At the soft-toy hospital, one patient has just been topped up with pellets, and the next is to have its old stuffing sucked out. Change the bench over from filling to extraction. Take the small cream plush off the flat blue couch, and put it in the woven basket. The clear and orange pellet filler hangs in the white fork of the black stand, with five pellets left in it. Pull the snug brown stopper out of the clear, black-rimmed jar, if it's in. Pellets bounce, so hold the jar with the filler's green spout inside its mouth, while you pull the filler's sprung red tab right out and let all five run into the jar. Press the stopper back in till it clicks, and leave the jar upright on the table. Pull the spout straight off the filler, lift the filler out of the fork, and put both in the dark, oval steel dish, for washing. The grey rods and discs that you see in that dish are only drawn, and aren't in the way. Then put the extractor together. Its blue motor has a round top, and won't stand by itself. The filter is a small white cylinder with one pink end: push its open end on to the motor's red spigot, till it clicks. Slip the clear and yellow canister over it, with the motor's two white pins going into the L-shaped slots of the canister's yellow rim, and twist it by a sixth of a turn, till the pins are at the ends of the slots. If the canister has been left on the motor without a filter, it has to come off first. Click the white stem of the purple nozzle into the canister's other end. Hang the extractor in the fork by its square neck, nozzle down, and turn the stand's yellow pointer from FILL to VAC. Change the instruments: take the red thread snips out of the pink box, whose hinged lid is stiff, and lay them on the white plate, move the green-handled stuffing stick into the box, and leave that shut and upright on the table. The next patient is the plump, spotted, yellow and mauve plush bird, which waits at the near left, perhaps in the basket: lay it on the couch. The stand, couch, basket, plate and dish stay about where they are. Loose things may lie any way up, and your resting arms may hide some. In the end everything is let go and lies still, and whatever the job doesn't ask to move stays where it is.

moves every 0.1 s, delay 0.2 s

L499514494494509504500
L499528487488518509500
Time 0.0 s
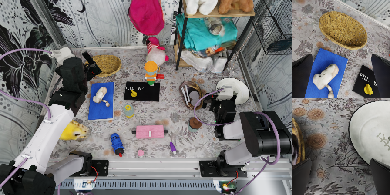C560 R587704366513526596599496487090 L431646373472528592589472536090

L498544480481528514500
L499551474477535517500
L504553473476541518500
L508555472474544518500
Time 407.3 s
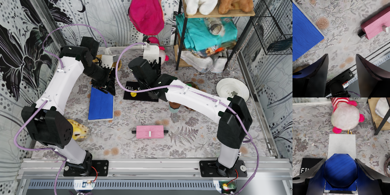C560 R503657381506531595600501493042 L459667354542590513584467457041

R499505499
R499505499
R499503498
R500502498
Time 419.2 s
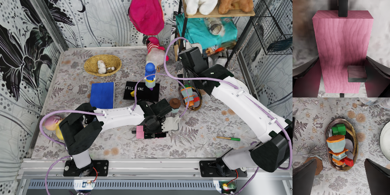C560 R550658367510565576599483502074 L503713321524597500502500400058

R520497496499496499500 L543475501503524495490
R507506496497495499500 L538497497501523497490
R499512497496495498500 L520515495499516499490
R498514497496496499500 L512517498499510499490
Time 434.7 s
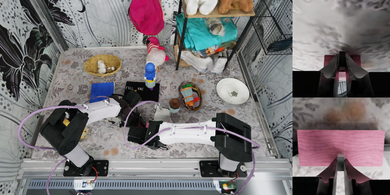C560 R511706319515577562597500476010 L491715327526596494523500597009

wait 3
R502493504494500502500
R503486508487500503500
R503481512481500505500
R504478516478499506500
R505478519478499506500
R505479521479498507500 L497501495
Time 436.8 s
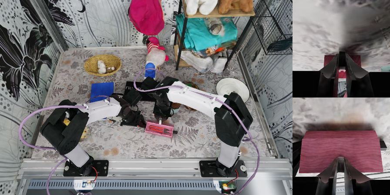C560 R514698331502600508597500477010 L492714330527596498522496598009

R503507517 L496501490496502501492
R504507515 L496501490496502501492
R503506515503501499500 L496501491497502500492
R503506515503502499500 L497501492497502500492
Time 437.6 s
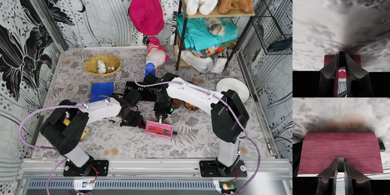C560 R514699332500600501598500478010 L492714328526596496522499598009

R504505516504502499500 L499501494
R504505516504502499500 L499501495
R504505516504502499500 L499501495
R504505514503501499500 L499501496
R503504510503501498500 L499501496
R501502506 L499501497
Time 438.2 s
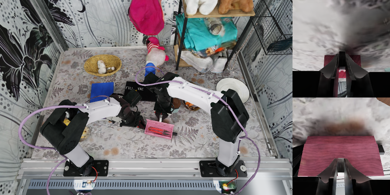C560 R515699334500600502597501476010 L492714328526596494523499597009

R500501503 L499501498
R500500502 L499501498
R500500502 L499501498
R500500502 L499501498
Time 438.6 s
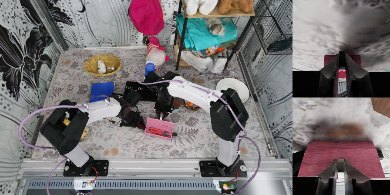C560 R515700335500600503597501476010 L492714327526596494523500597009

L499501498
L499501498
L500501498
L500501498
L500501498
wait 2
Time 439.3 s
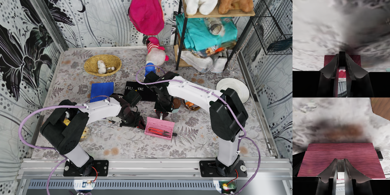C560 R516700336501600504597500476010 L492714327526596494523500597009

hold
hold
hold
hold
R499499499
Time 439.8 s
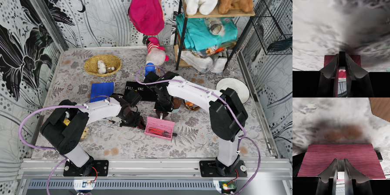C560 R516700336502600504597499476010 L492714327526596494524500597009

hold
hold
R498499499
R499499500500500501525 L499500501501500501526
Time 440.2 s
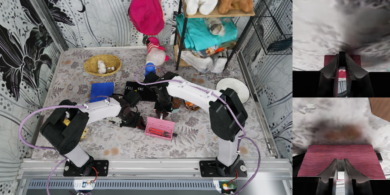C560 R516700336502600504597499476010 L492714327527596493524500597009

R499499500500500501525 L499500501501500501526
R498499498499500502519 L501499503501499500523
R494498494497500505500 L504497510504498499500
R492498493495500506500 L504497511504498499500
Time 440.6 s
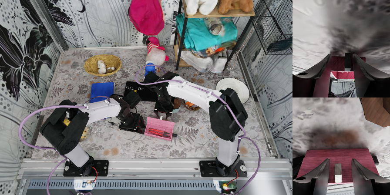C560 R518701338506599509597496476034 L491715324526596490525504597034

R491498492495499506500 L504497511504498499500
R491483491495499506500 L501482512504498499500
R491467490495500507500 L499467512504498499500
R491451485494500507500 L492454516505496499500
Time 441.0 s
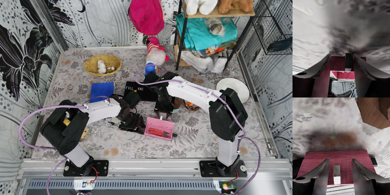C560 R518700338507599509597496476034 L490715324525596489525504597034

R494444478494500506500 L489443526507493497500
R497452457493497505500 L473448542508484497500
R498462439492495505500 L455459550507476498500
R493474438494480505500 L441471555506470499500
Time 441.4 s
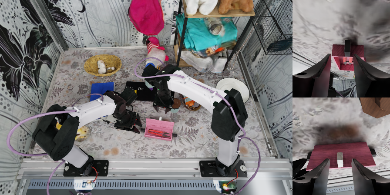C560 R517688340505599511597498475034 L485704325525596490520505598034

R488486446494467505500 L436475557506468499500
R485497462495456504500 L440477556507471500500
R485505473495450503500 L444477555507473500500
R483507477496446503505 L451476554509476500500
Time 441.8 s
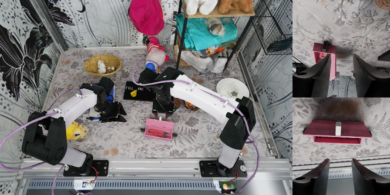C560 R514681328502599514600499498034 L464700337526596496487508599034

R479508480497444504505 L455478552509478501500
R475508481497442505505 L461483545507481501500
R474509482497442506500 L466485542507484502500
R473508482496443506500 L477487535507489502500
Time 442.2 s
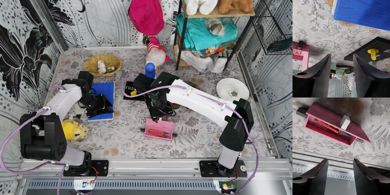C560 R512681325498599516590495544039 L450696346527596503465506593034

R472507482495444507500 L486488530507492502500
R473509482495448506500 L492488525507495502500
R474511482494452507500 L493489524507495502500
R476519486494462507500 L493489525508495502500
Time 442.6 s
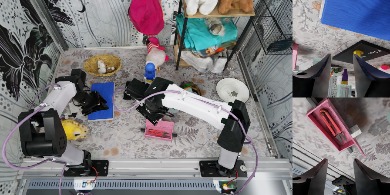C560 R509683324493599515558492581040 L446695349527596504460507591034

R480528488493471507500 L493489526508495502500
R484537489491481506500 L493489526508495502500
R486541490490487506500 L493489526508495502500
R485531489491491507500 L493489526508495502500
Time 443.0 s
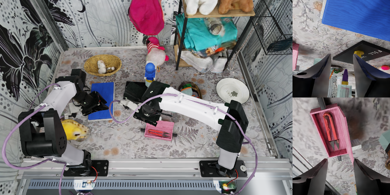C560 R507686325489598515536490593040 L446695349527596504460507591034

R486520488491493508500 L493489526508495502500
R486510486491495509500 L494490524508496502500
R487507485491496508500 L495494518506497502500
R489507484490496507500 L496498510503498502500
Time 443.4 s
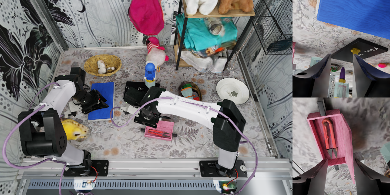C560 R506694326489598514529490595040 L445693353526596508457504590034

R491507483490496506500 L497499506
R491507483490496506500 L498499505
R491507483490496506500 L498499505
R491507483490496506500 L498499504
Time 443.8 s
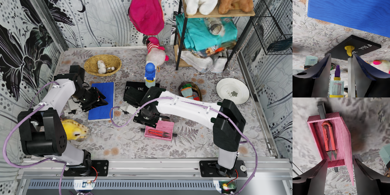C560 R505694326488598514529490595040 L444693354525596510456502590034

R491507483490496506500 L498499504
R491507483490496506500 L498499504
R492506483490497506500 L499499504
R493504485491497505500 L499499503
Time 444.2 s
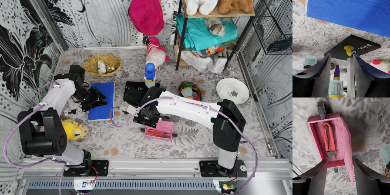C560 R505694326487598513528491596040 L444693354525596510456502590034

R493503486492498505500 L499499503
R493503486492498505500 L499500503
R493503486492498505500 L499499503
R493503486492498505500 L499500503
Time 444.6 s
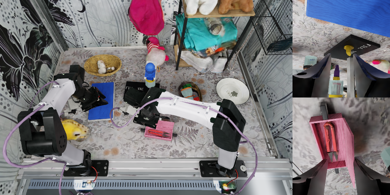C560 R505694326487598512527491596041 L444692354525596510456502590034

R493503486492498505500 L499499503
R493503486492499505500 L499500503
R493503486492499505500 L499499503
R493503487492499505500 L499499503
R493503487492499505500 L499499503
R493503486492499505500 L499500503
R494498488493499504500 L499500503
R496494490494499503500 L499500503
R497490492495499502500 L499500502
R498485494497499502500 L499499502
R498485494497499502500 L500499502
R497486494497499502500
R495486495497499503500
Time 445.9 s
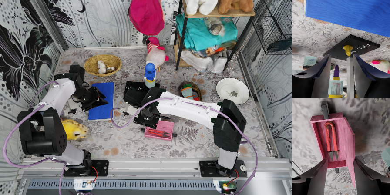C560 R505694325487599512527492596041 L444692355525596511456501590034

R495487496498500503500
R495487496498500503500
R495488496498500503500
R495488496498500503500
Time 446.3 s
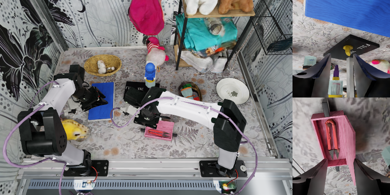C560 R506694325488599511527493596041 L444692355525596511456501590034

R494488496498500503500
R495488496498500503500
R494488496498500503500
R495488496498500503500
R494488496498500503500
R495488497498500503500
R495489497498500503500
R495489497498500503500
R494489496498500503500
R494489496498500503500
R494489496498500503500
R495489496498500503500
R495489497498500503500
R495490497498500503500
R497492497498500503500
R497492496498500502500
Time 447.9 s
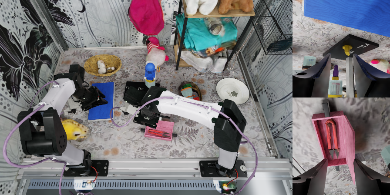C560 R505693325487599511527493596041 L444692355525596511456501590034

R497492497
R497492497
R497492497
R496493497
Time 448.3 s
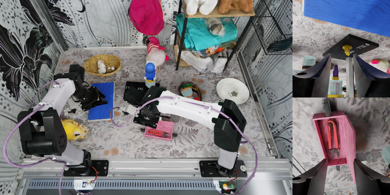C560 R505693325487599511527493596041 L444692355525596511456501590034

R497493497
R497493497
R497493497
R496493497
R497493497
R497494498
R498495498
R498495498
R498495498
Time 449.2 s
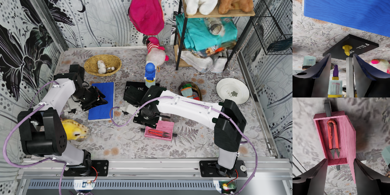C560 R505692325486599510527494596041 L444692355525596511456501590034

R496495493500498502495
R495496489501497501495
R495497486502496501495
R494497483503495501500
R496497486503496501500
R499497492503498501500
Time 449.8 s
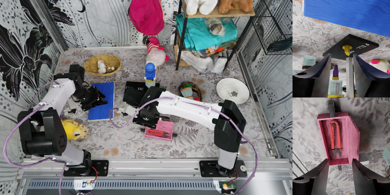C560 R504692323486599509524494597036 L444692355525596511456501590034

R502507499
R503516502
R502524503
R501526505
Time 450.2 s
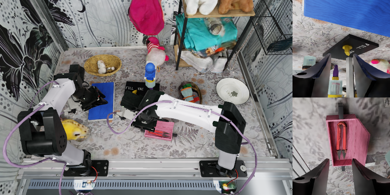C560 R502692320485598509521494598035 L444692355525596511456501590034

R499520506503501502500
R499520507503501501500
R499519506
R499520506
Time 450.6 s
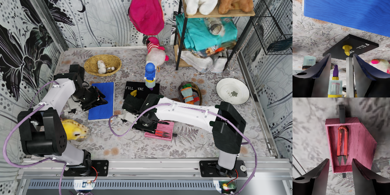C560 R503698320485598510521494598035 L444692355525596511456501590034

R501520505
R502520504
R503521504
R504522504
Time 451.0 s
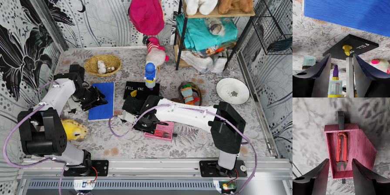C560 R501700321483598511521493597035 L444692355525596511456501590034

R504522504
R504521504
R504518504
R505515504
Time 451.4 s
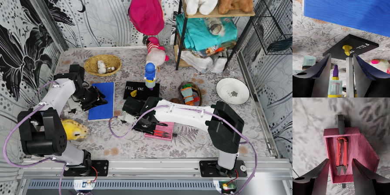C560 R501703321483598511521493597035 L444692355525596511456501590034

R506514503
R506513503
R507513503
R507512503
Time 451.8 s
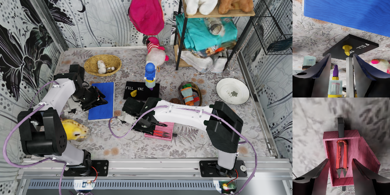C560 R500704321482598511521493597035 L444692355525596511456501590034

R507512503
R507512503
R507512503
R507512503
R506511503
R504508502
R501503502
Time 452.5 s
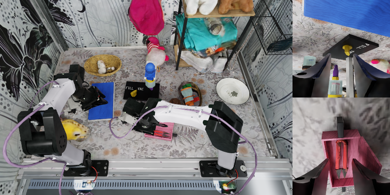C560 R502706321484598511522492597035 L444692355525596511456501590034

hold
hold
hold
R500504501
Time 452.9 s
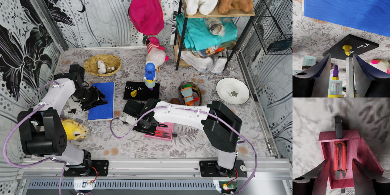C560 R502707322485598512522492597035 L444692355525596511456501590034

R501509502
R501512502
R500513502
R498512502
R497509501
R498509501
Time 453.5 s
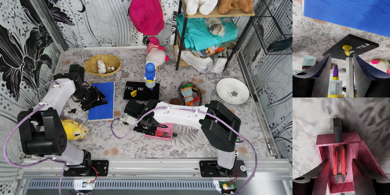C560 R503710322485598512522492597035 L444692355525596511456501590034

R499509500
R499509500
R499506500
R499504500
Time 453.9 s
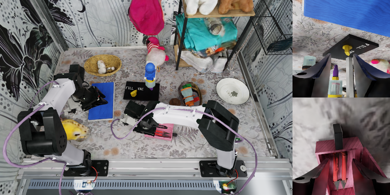C560 R502713323485598512522492597035 L444692355525596511456501590034

R499503500
R499503500
R499503500
R499503500
R500502500
R500502500
R500502500
R500502500
R500502500
R500502500
hold
R500502500500500500466
R500502500500500500466
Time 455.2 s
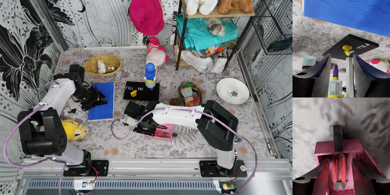C560 R502713323485598512522492597035 L444692355525596511456501590034

R500501500500500500478
R500501500500500500478
R500501500500500500478
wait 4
R501492500
R501483500
R501473499
R501463497
R500449493
R497436489
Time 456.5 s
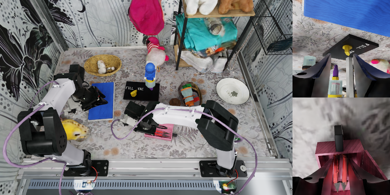C560 R503713322486598511522493597023 L444692355525596511456501590034

R498425486
R501417484
R519419491
R538424500
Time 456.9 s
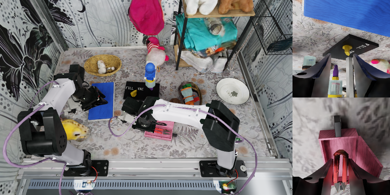C560 R501703322486598511522492597023 L444692355525596511456501590034

R562445515
R576460528500500499490
R581474535
R582485531499495499490
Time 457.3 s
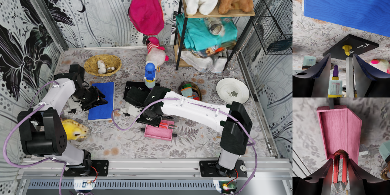C560 R512686328484598514525491596023 L444692355525596511456501590034

R577489529498492500490
R573489529498490501490
R571488530499490502490
R569488530499490502490
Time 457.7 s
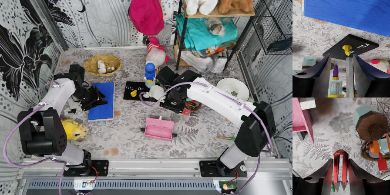C560 R535686340488598513527491596023 L444692355525596511456501590034

R568488529499489502490
R566489529499489502490
R564489531499489502490
R562489536499489503490
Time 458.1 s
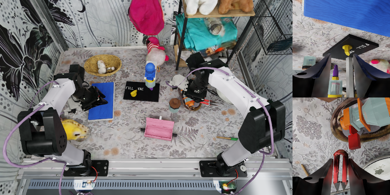C560 R560686353488598513527491596023 L444692355525596511456501590034

R561487538500489503490
R561486538501489503490
R558486534500490503490
R555487532500490503490
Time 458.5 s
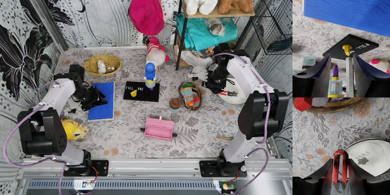C560 R587688368488599512524491597023 L444692355525596511456501590034

R535502523499491504490
R516518513499492504490
R497528502499493504490
R487530501500495504490
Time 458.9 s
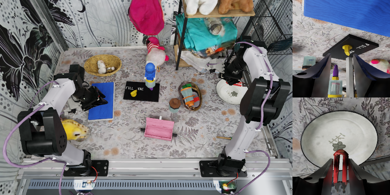C560 R606692378488599510521492597023 L444692355525596511456501590034

R487531502501497504490
R488530505502497504490
R488525506503498504490
R488520506503498504490
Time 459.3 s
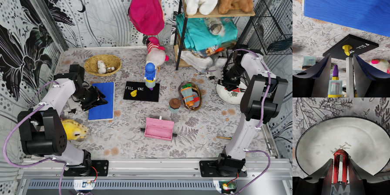C560 R606703377487599508519495598023 L444692355525596511456501590034

R488512506503498504490
R488508505503498504490
R488502503502498504490
R487498502501498504490
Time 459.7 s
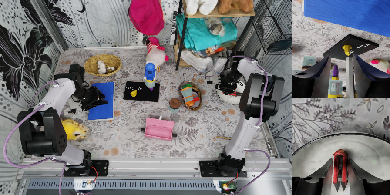C560 R606713378487599509518493598023 L444692355525596511456501590034

R487498500500498504490
R487498499500498504490
R487498497499498504490
R487498497499498504490
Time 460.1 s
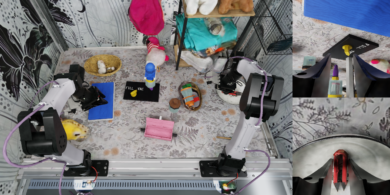C560 R606713379487599511518491598023 L444692355525596511456501590034

R486498496499498504490
R487497496499498504490
R487497496499498504490
R486497496499498504490
R487497496499498504490
R487497496499498504490
R487497496499498504490
R491497498499499503514
R496497500500499501512
R496497500500499501511
R495496499
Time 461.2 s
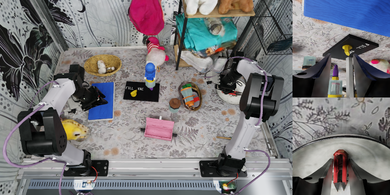C560 R606713379487599512518491598029 L444692355525596511456501590034

R495497498
R495497498
R495485496
R496473494499499503500
R496461492498498503500
R496450491499498504500
R495442484500498504500
